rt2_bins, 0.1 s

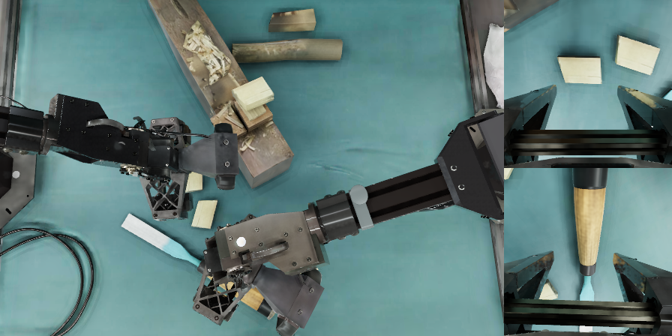R -178 23 80, -18 3 -98, -84 52 17, 61. L -15 104 61, 1 -18 -98, -100 -4 0, 62. Camera -148 1 797, 19 -1 -98, -2 -100 1

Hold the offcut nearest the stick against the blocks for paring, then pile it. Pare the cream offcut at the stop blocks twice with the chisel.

0 128 128 126 129 128 127 0 128 128 128 128 128 128 0
